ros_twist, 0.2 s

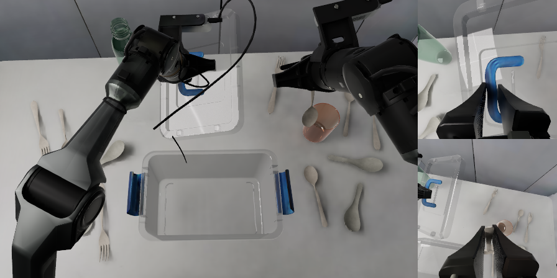R 387 -181 334, 59 2 -81, 14 -99 8, 10. L 491 50 184, 42 -13 -90, -6 -99 12, 15. Camera 45 10 834, 40 -2 -92, -5 -100 0

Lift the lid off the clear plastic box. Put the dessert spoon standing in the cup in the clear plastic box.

right_twist: {linear: {x: 0.000, y: 0.000, z: 0.000}, angular: {x: 0.00, y: 0.00, z: 0.00}}
right_gripper: {position: 0.000}
left_twist: {linear: {x: 0.019, y: -0.011, z: -0.144}, angular: {x: 0.12, y: 0.17, z: 0.00}}
left_gripper: {position: 0.000}
